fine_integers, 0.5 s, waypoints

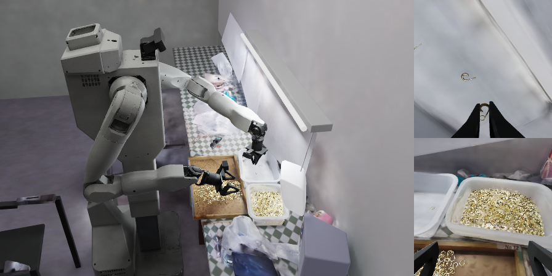R 449 -251 147, 93 0 -37, 1 -100 1, 89. L 616 4 59, -5 -8 -100, -68 73 -2, 9. Camera 145 -1530 1305, 11 82 -56, 99 -13 0
44931,-25120,14704,25988,172,17574,8938,61649,381,5874,11255,-28500,777,928

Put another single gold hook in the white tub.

44930,-25121,14687,25992,171,17570,8938,62392,64,2673,11183,-28562,753,0
